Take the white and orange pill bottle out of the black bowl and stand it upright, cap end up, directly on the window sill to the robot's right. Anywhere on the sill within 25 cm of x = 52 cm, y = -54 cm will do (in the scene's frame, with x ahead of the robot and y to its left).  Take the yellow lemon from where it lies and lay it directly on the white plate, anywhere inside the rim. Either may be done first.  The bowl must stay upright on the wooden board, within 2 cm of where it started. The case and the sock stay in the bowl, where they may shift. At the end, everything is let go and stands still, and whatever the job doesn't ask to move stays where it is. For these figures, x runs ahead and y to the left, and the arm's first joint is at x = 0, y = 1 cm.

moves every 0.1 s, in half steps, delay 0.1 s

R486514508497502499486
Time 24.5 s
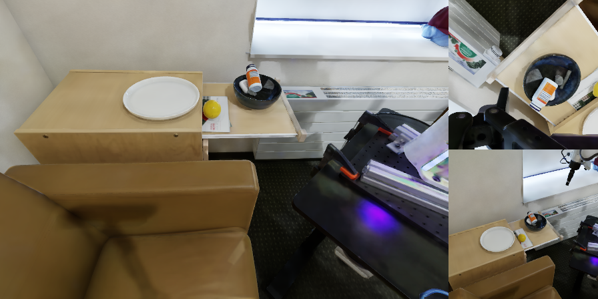C546 R590525423480598504435490425084e657435317

R472526515497506497486
R447546529492512497489
R426562541490516495500
R404580556486524491500
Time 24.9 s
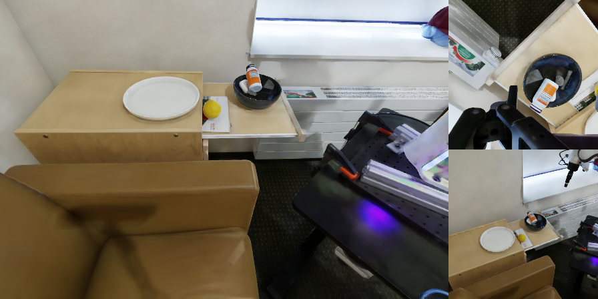C546 R586528424481598503433489427070e654433321

R387594569482528488500
R373608581478534483500
R365618588477538479500
R361624594476540477500
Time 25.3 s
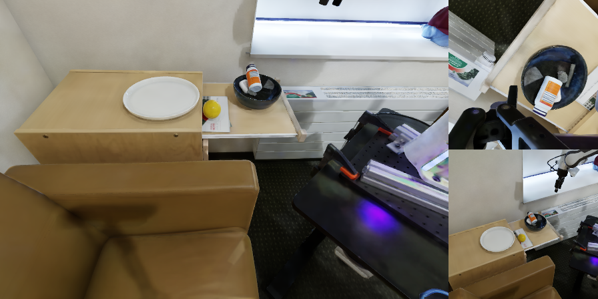C546 R570543431487599495422486440070e634430341

R357626596478542476500
R357626596478540476500
R360624592478540476500
R373616583481536477500
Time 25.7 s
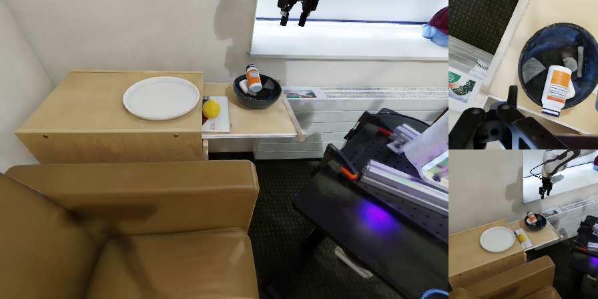C546 R551561442496599487410491458070e610436362

R385612574482534481500
R405604560485528484500
R421596550488524485500
R442584537489520489500
